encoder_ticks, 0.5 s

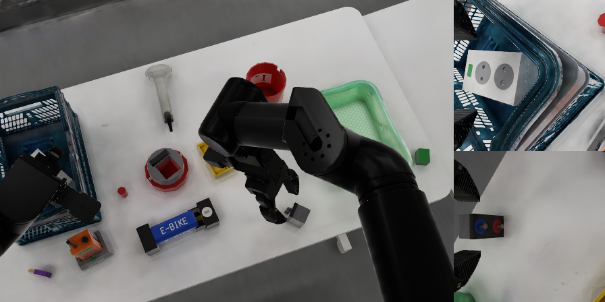R joints -87 -11 130 -58 -108 78 -1, 356 -248 76, -34 -32 -89, 68 -73 0, 61. L joints -77 38 -105 -78 -36 8 -56, 597 251 124, 42 20 -89, -60 79 -10, 85. Camera 129 -21 1166, 34 -12 -93, -34 -94 0
1063,1923,3530,1385,815,2931,2039,61,1176,2480,855,1160,1635,2140,1406,85

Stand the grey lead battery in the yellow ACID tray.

1051,1929,3557,1378,797,2915,2045,62,1155,2513,864,1085,1632,2161,1368,85
